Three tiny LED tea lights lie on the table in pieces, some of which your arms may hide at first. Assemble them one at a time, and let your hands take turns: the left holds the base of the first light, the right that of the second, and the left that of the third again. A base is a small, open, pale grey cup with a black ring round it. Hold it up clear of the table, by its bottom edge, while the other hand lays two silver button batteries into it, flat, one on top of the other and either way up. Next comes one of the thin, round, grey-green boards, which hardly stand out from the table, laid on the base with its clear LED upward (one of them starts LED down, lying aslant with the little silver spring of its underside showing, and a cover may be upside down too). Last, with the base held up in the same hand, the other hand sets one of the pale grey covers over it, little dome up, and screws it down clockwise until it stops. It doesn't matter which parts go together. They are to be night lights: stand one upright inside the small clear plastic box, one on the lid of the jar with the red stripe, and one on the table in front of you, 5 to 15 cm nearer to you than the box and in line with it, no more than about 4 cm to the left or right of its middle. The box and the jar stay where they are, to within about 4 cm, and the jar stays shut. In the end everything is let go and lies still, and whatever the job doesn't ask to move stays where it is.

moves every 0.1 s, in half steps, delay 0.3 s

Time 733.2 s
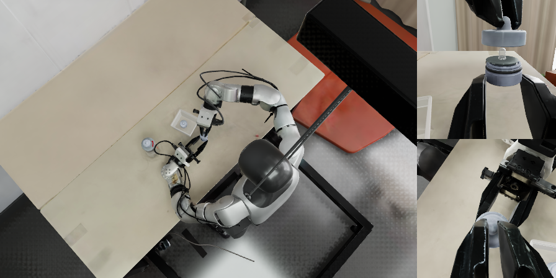C574 R498815343479571433405501531008e554780365 L500825346571480567569498427025e484814279

R499508501
R501516501
R501522501
R501524501
R501524501
R501522501
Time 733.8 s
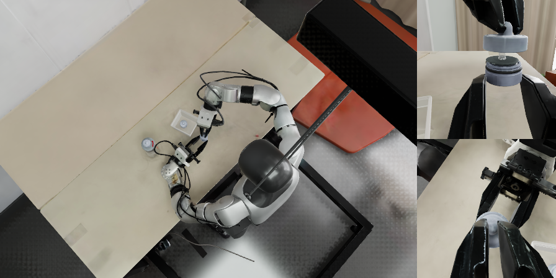C574 R498817343479571433405501531008e554781365 L500825346571480567569498427025e484814279

R501520501
R501516501
R501512501e499494499
R501512499e499494499
R501510499500518497494 L503498500503484500490
